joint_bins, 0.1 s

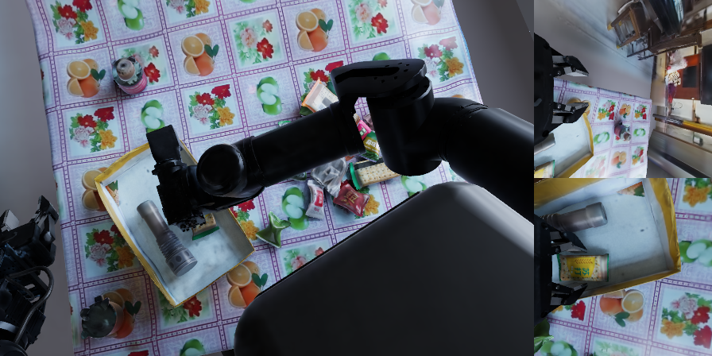R joints -47 -3 89 -71 -136 6 -75, 325 96 26, 0 0 -100, -18 -98 0, 56. L joints 16 42 8 -125 56 54 17, 434 324 176, 74 -10 -67, -13 -99 0, 50. Camera 159 36 890, 17 -10 -98, -51 -86 0

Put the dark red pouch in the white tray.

127 118 126 109 127 126 120 135 128 128 128 128 128 128 128 122
